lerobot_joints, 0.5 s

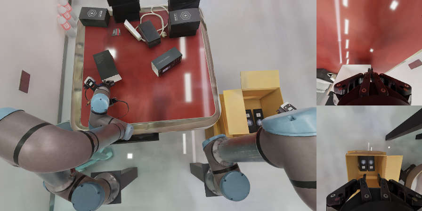R joints 13 -82 134 -146 -78 -74, 277 -664 56, 22 -1 -97, 4 100 0, 40. L joints 63 -65 136 -197 -62 -35, 585 294 83, 68 19 -71, -29 96 -3, 3. Camera 145 -33 1008, 28 2 -96, -8 -100 -4
{"right_j1.pos": 12.6, "right_j2.pos": -81.5, "right_j3.pos": 134.2, "right_j4.pos": -145.8, "right_j5.pos": -77.9, "right_j6.pos": -73.9, "right_grip.pos": 46, "left_j1.pos": 63.1, "left_j2.pos": -64.9, "left_j3.pos": 136.3, "left_j4.pos": -197.1, "left_j5.pos": -61.9, "left_j6.pos": -34.6, "left_grip.pos": 3}

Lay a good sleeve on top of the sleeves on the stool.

{"right_j1.pos": 12.6, "right_j2.pos": -81.5, "right_j3.pos": 134.2, "right_j4.pos": -145.8, "right_j5.pos": -77.9, "right_j6.pos": -73.9, "right_grip.pos": 45, "left_j1.pos": 74.1, "left_j2.pos": -66.4, "left_j3.pos": 144.8, "left_j4.pos": -208.6, "left_j5.pos": -70.0, "left_j6.pos": -23.4, "left_grip.pos": 0}
